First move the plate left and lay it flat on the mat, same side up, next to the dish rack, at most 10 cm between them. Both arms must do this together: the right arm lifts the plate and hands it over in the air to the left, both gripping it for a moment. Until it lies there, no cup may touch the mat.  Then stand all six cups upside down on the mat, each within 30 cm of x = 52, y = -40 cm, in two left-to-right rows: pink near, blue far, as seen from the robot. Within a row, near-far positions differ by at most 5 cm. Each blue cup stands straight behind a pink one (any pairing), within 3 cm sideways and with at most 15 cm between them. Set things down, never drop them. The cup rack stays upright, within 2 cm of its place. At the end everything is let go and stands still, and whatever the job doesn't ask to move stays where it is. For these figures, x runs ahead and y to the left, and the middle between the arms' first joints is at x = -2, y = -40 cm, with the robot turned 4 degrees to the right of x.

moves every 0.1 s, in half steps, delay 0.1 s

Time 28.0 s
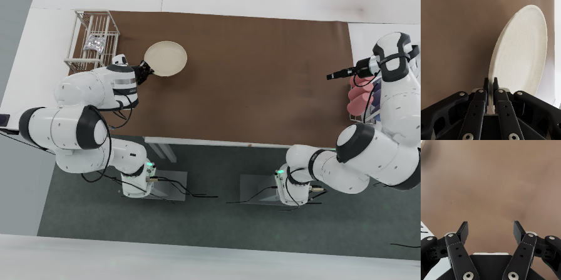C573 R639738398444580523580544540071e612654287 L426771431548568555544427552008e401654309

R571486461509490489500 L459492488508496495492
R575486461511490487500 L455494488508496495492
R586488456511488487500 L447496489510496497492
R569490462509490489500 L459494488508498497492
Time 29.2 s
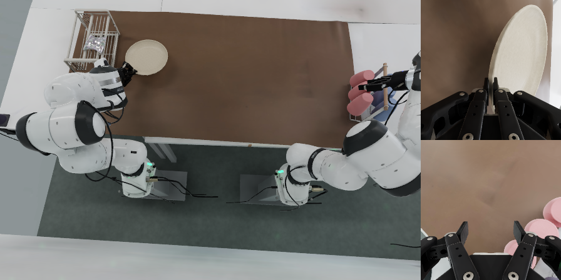C573 R671735385451580534582529550071e615654286 L404773432540567562536426557008e399654310

R579504467501490490500 L469524495506498497492
R583504466503490488500 L478534498
R593504461505488488500 L480542500506498497492
R575504467503490490500 L484534503506498497492
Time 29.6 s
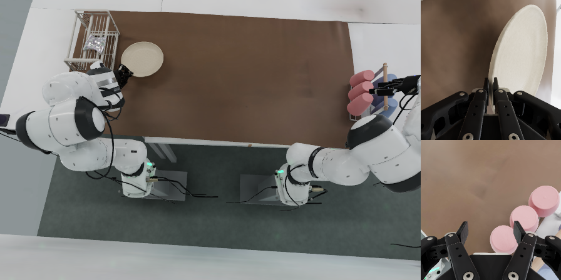C573 R682735381453580537582524552071e617654289 L399776431539567563534426558008e399654312

R579504467503490492500 L489530507506500497492
R583504468503490492500 L495524511508500497492
R593502465507490489500 L497522512508500497492
R574502475505492491500 L497516510508500497492
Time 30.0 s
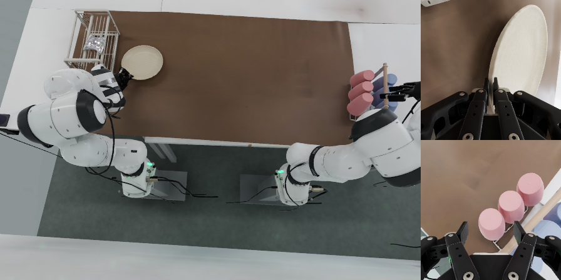C573 R693735376456581538582519555071e620654293 L398782431538568563534427559008e399654317

R576500479507492493500 L497512510508500499492
R579500483510492495500 L497506510510500499492
R583500480509492493500 L497504510510500497492
R577502483507492493500 L497502508510500497492
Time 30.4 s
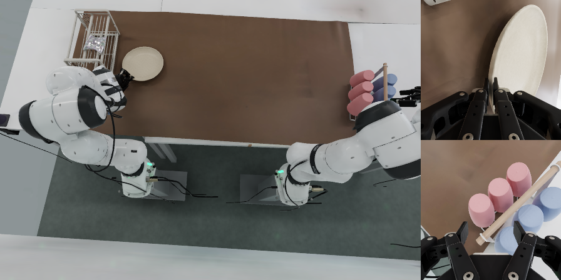C573 R703735371458581540581514557071e624654299 L398784431538568562534427559008e399654320

R558516493506492495500 L497502508510500497492
R538528503506494497500 L495502509510500499492
R527534506504494498500 L497502510510500499492
R521532506504494498500 L497502510508500497492
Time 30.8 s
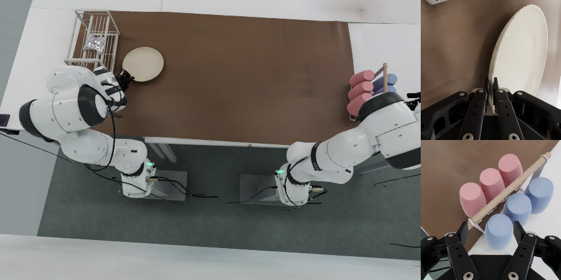C573 R711738369458581541580511558071e628655306 L398785431539568563534426559008e399654321

R521526506504496496500 L497502508508500497492
R521520506506496495500 L497502508508500497492
R521518506506498495500 L497502508508500497492
R523518506505498493500 L497502508508500499492
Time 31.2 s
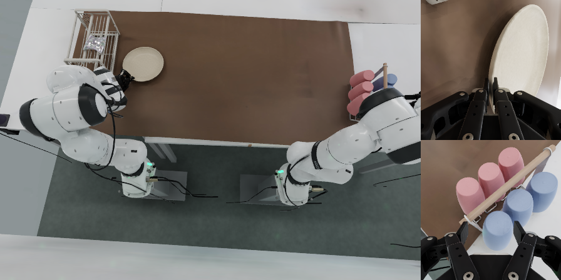C573 R711742369457581541579512560071e629656309 L398786431539568563534426559008e399654322

R523520506505498493500 L497502508508500499492
R521518506505498493500 L497500506508500499492
R517514507506498495500 L496500504
R515510507504498496500
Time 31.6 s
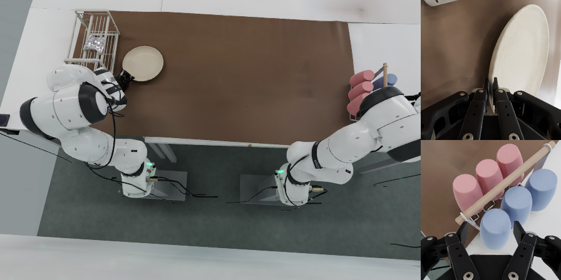C573 R712744369458581541579511560071e630656310 L397786432539566564533425557008e399655323

R514506505504498496500
R514504505504500496500
R515502507506500495500
R512502505
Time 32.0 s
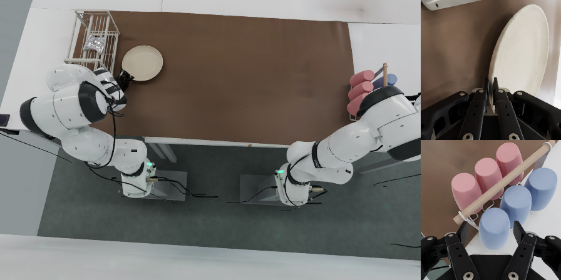C573 R713745369458581542579510560071e631656311 L397786432539565565533424556008e398655323

R508504503
R504502502
hold
hold
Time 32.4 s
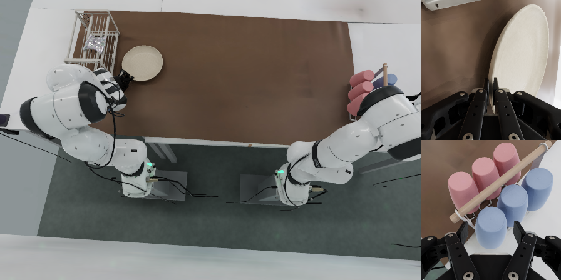C573 R714745370459581543579508560071e631656311 L397786432539565565533424556008e398655323

hold
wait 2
R493512511 L502498500500500500516
R486528519500498500500 L502498500500500500516
R478540526 L502498500500500500516
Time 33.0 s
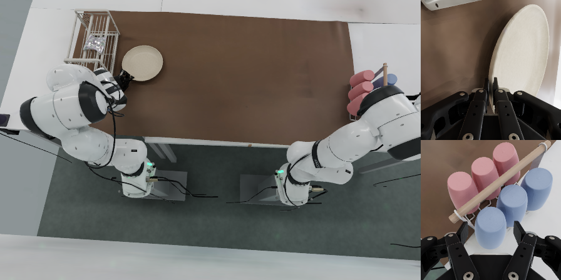C573 R714745370459581543579508560071e631656312 L397786432539565565533424556013e398655323

R472548529 L502500498498500500506
R470550527 L492490483
R468546525 L483480467
R474532518 L473466450
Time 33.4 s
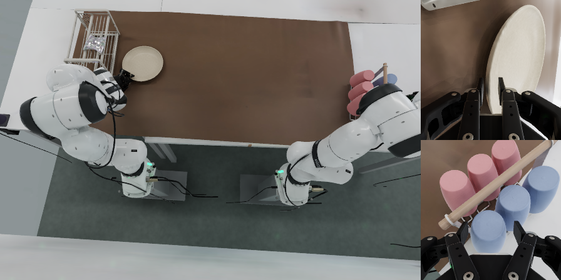C573 R712752373459581542579508561071e631657313 L397785432539564566533424555023e398655322

R479518512 L468454435
R485508507 L470432432
R488502505 L478420438
R488500505 L485418447
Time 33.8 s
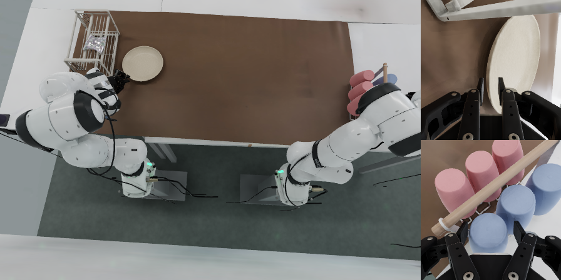C573 R711755375459581542579509561071e631657314 L393779428540565565534424555023e398654313

R490498505 L490440457
R492496503 L492454461
R494496501 L493466465
R496494498 L491472469494498503500
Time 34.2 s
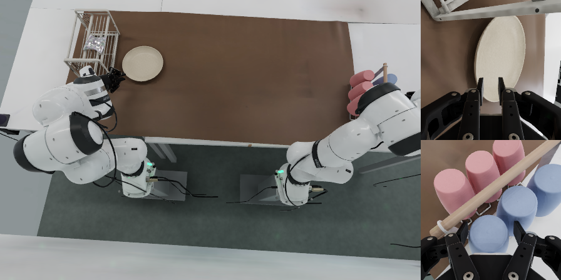C573 R710755375459581542579509561071e631657314 L391769424541563566533422554023e399656298

R496494498 L491474473494498503500
R498496500 L492478475494498503500
R498498500 L496480476494498503500
L498482476
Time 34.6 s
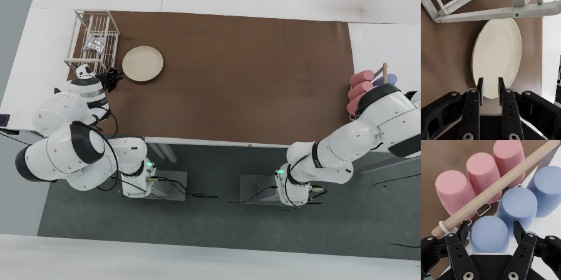C573 R710755375459580543579508561071e630657313 L390764422540563566533423554023e400657292

L498484476
L498484476
L498488476
L500494478
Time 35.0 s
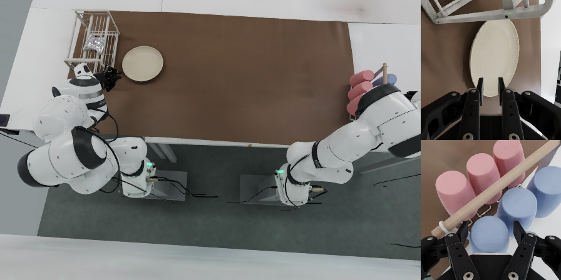C573 R709755376459580543579508561071e630657313 L389761422540564566534423554023e401658288

L500498480
L500502482
L500504482
L500504482
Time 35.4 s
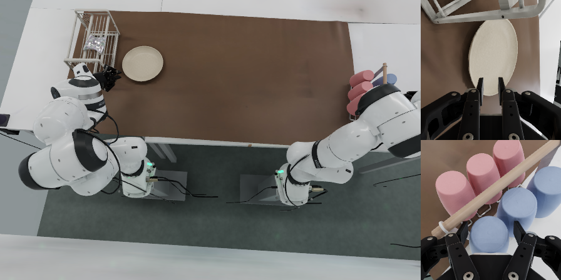C573 R709755376459580543579508561071e630657313 L389760421540564566533423554023e402659287

L501502484
L501500490
L501498494
hold
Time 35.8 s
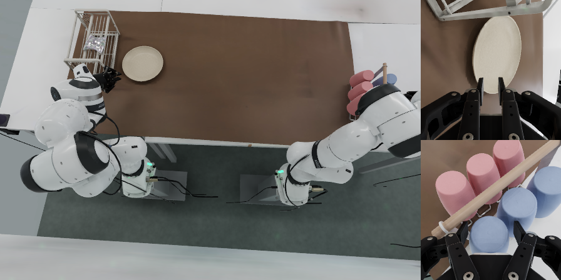C573 R709755376459580543579508561071e630657313 L389761419539565565534424556023e403659285

hold
hold
hold
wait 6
R502500498498500498460 L498502502500500500540
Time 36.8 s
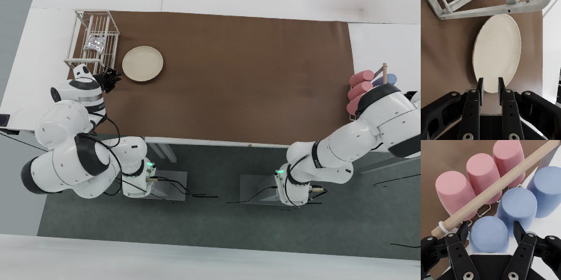C573 R709755376459580543579508561071e630657313 L390761419539565565533424556023e403659284

R502500498498500498460 L498502502500500500540
R502500498498500498460 L498502502500500500540
R502500498498500498460 L498502502500500500540
R500500496500500498460 L498502502500500500536
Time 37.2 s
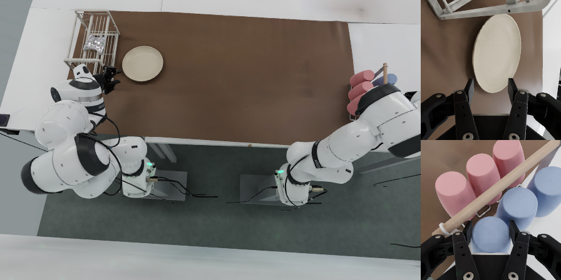C573 R709755376459580543579508561059e630657313 L390761419539565565533424556058e403659284

R500500496500498498460 L498502502500500500523
L498502502500500500510
hold
hold
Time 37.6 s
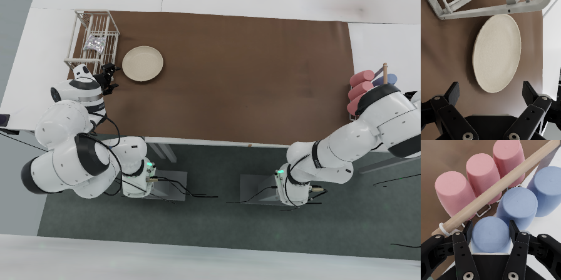C573 R709755376459581543579508561059e630657313 L390761419539565565533424556087e403659284

hold
hold
hold
L498498504
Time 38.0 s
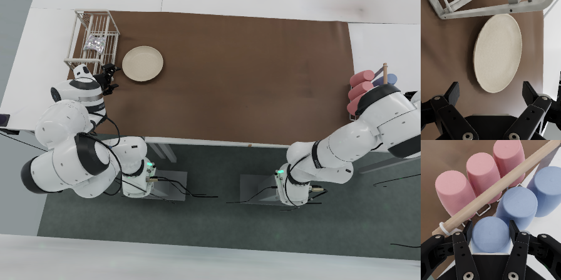C573 R710755376459581542579508561059e630656313 L390761419539565565533424556087e403659285

L498498504
L498498502
L500498502
R506484495
R511468493502500502490
R515440493508500503490
R518416494515500507490
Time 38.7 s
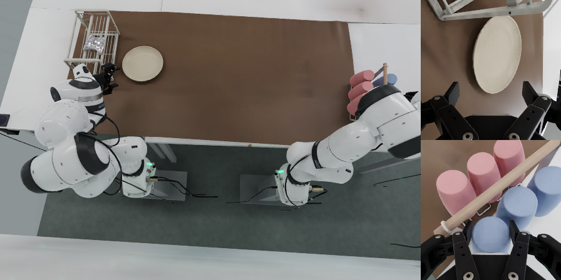C573 R710754375460581543579507561059e630656312 L389761419539565565533424556087e403659285

R514396495521500508490
R512386499525500510490
R507406505523500510490
R505404514525500510490
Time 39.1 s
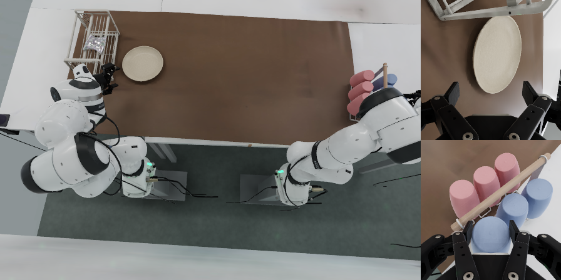C573 R712742372458578547579505561059e629656309 L389761419539565565533424556087e403659285

R503406516525500510490
R504408518525500510490
R506414518521500508490
R506424518517500507490 Le511498505
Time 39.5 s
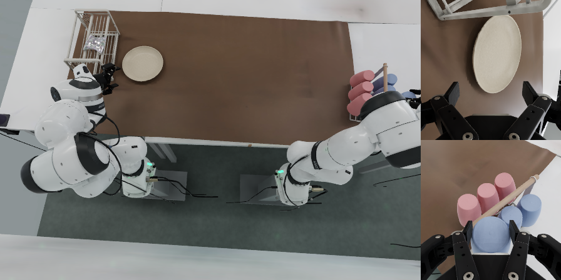C573 R712731372456572553579502562059e629655306 L389761419539565565534424556087e403659285

R504434518512500505490 Le512498505
R504440520511500505490
R502446520509502505490
R502450520507502507490 L496502498
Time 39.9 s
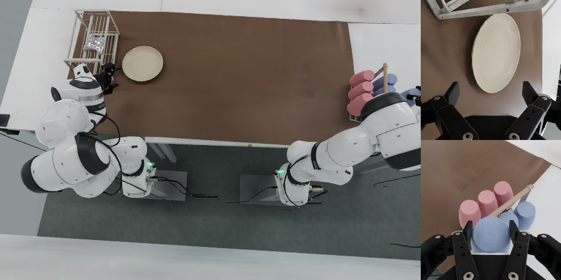C573 R712724371456571555578500563059e628655305 L390761419539565565533424556087e404659285

R500454518507502507490 L496502498
R500456518507502507490
R502456518507502507490
R500458518507502507490
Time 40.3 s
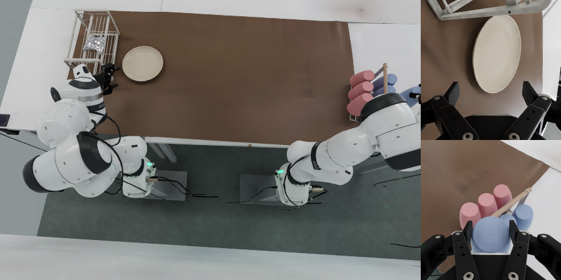C573 R712721372456571555578499563059e628655304 L389761419539565565533424556087e405659285

R502464518507502507490
R500470518507504507490
R499474516507504507490
R499474516507504507490
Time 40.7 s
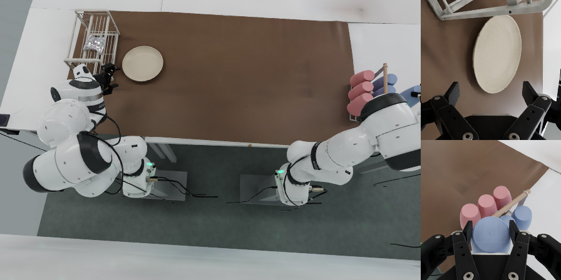C573 R712719372456571555578499563059e628655304 L389761419539565565533424556087e405659285

R499474516507502507490
R501478514505502508490
R503486510
R507498507
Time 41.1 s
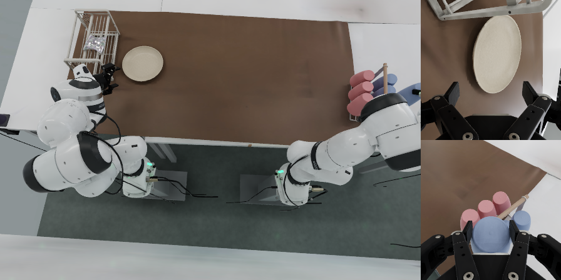C573 R711716373455568558579500562059e628655304 L389761419539565565533424556087e405659285

R507506505
R506510503
R506510503
R504506502
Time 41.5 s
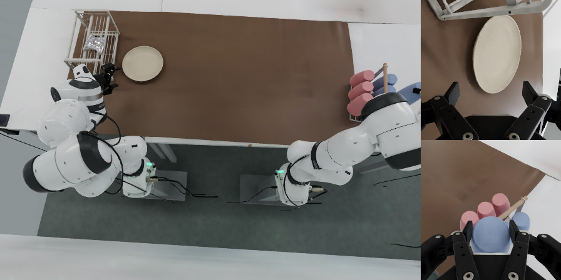C573 R712716374454567558579501562059e629655305 L389761419539565565533424556087e405659285

hold
hold
R498496498
R498496498
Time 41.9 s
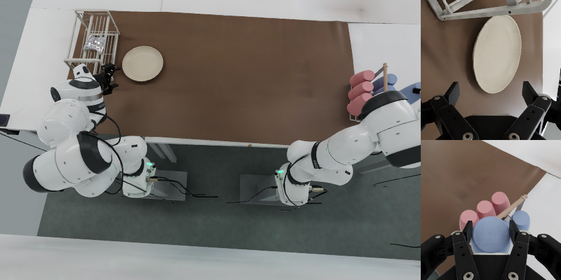C573 R712716374454568558579501562059e629655306 L389761419539565565533424556087e405659285

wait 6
R469498509502496498490
R440496520502494498490
R430498523502494500490
R416504526500494498490
R408510523496494498490
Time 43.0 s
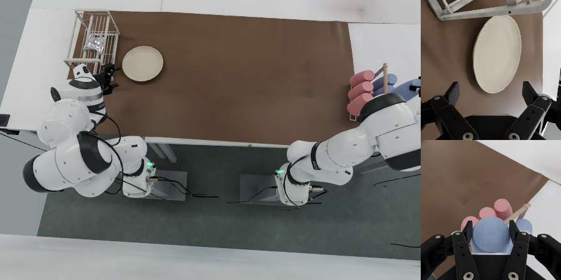C573 R707715377451565558576500564059e627655303 L389761419539565565533424556087e405659285

R400514523494494497490
R419514517494496497490
R419516515494496497490
R417520516494496497490
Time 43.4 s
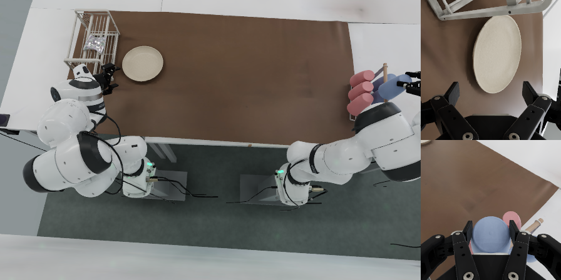C573 R695714382448565556573499568059e622654296 L389761419539565565533424556087e405659285

R409526520493496495490
R425524515491498495490
R421526515493498495490
R419526515493496495490
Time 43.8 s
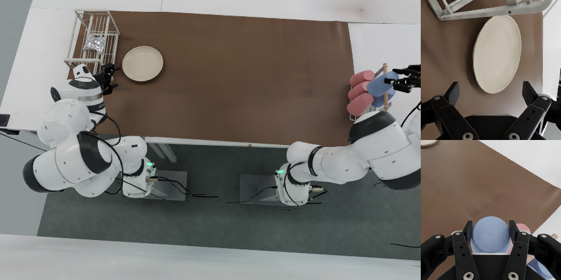C573 R683716386446564554571500571059e618654290 L389761419539565565533424556087e405659285

R411530518493496495490
R427528513493498495490
R425528513493498495490
R423528513493496495490
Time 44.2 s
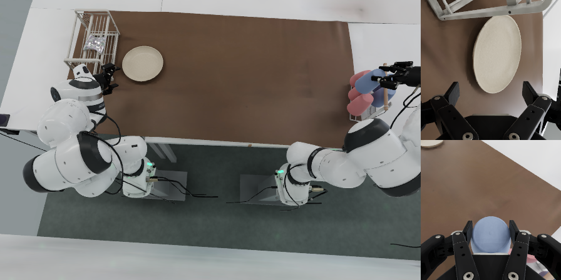C573 R672718391444564552568500573059e614654286 L389761419539565565533424556087e405659285

R413530518493496495490
R431528512493498495490
R427528515495498494490
R423526517495498494490
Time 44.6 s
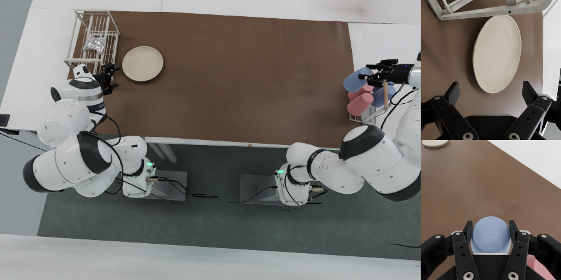C573 R661720394442565549565500576059e612654282 L389761419539565565533424556087e405659285

R414526522495496494490
R429522519
R428520521498498496490
R424520523500500498490
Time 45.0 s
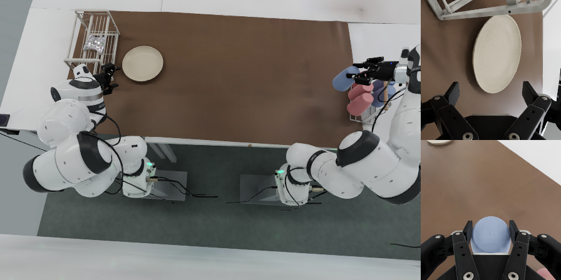C573 R650723398441566546561500579059e610655280 L389761419539565565533424556087e405659285

R414522528500498498490
R428518523
R424518523500500500490
R422516525502500500490
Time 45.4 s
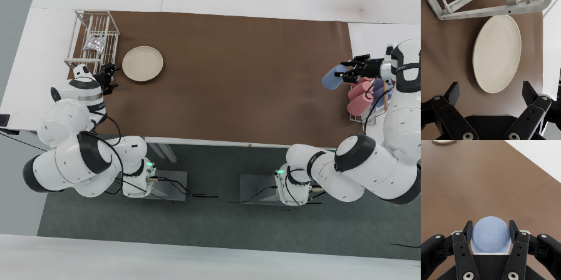C573 R639726401439567543558501581059e609655278 L389761419539565565533424556087e405659285

R412518528502500500490
R430516523
R426516523500500500490
R424516523502500500490
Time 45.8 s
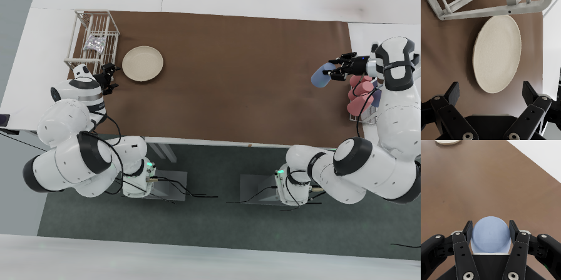C573 R628728406438567541555500583059e609655278 L389761419539565565533424556087e405659285

R414516528502498500490
R430514523
R428516523500500498490
R426516525500500500490
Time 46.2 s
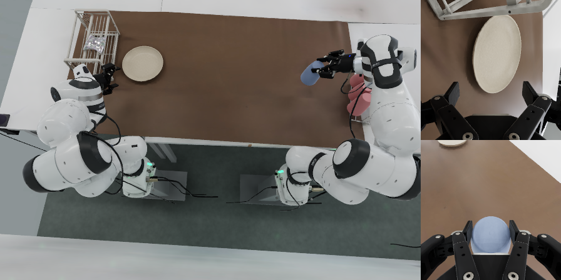C573 R616730409436566539552500585059e609655278 L389761419539565565533424556087e405659285

R416520530500498500490
R432518524
R432522526498498498490
R428524531
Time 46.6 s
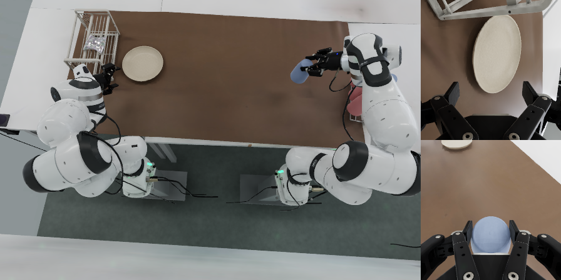C573 R605731413434566537549499587059e610655279 L389761419539565565533424556087e405659285

R421528537498498498490
R435528532
R433530534498498498490
R431528536498498500490
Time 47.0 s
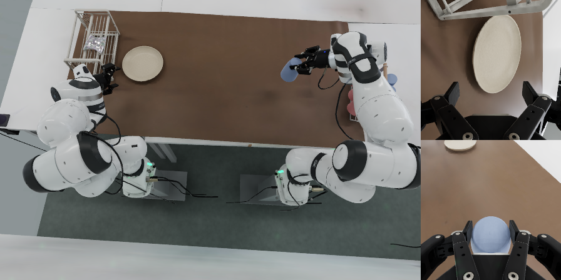C573 R594734416433566535546499589059e610654282 L389761419539565565533424556087e405659285

R421526541498496498490
R437522538
R434520542500496498490
R428520545500496498490
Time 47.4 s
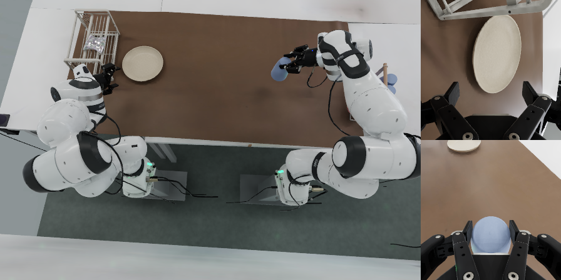C573 R583737419432566533543500590059e610654287 L389761419539565565533424556087e405659285

R418522548500496498490
R434522542
R432522542502496498490
R428522545502496498490
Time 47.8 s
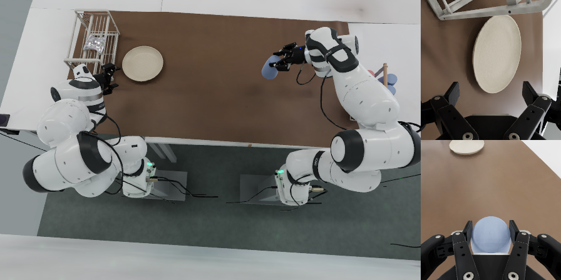C573 R572739423431566530540500592059e610653293 L389761419539565565533424556087e405659285

R418522548502494498490
R434520542502494498490
R430524545502494498490
R428524547502494498490
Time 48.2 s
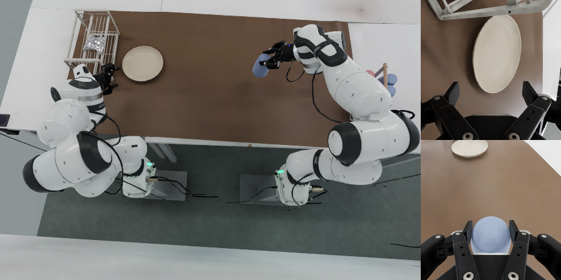C573 R561741427430566527537501593059e608652299 L389761419539565565533424556087e405659285

R416526550504494498490
R432522542504494498490
R428524543504494498490
R424524545504494498490
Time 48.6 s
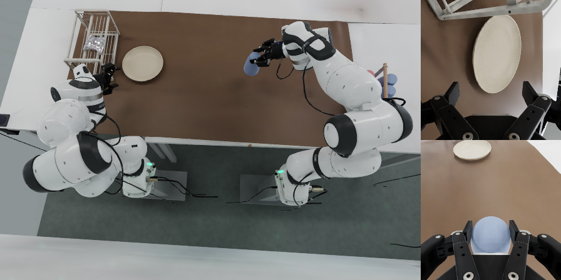C573 R550743431429565525534501594059e606653307 L389761419539565565533424556087e405659285

R414524548504494498490
R430522543504494498490
R426524545504494498490
R422524547504494498490
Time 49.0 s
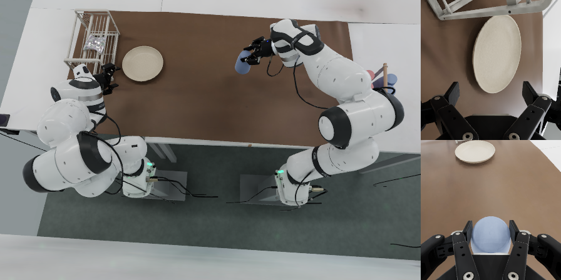C573 R540745435428565522530501595059e604654314 L389761419539565565533424556087e405659285

R412524550504494498490
R426522543
R422524543502496498490
R418526544502496500490
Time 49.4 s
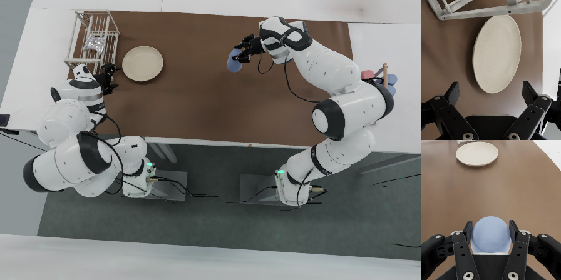C573 R529748439427565519525500597059e601656322 L389761419539565565533424556087e405659285

R410526548502496500490
R426524543
R429540541500498498490
R437550536
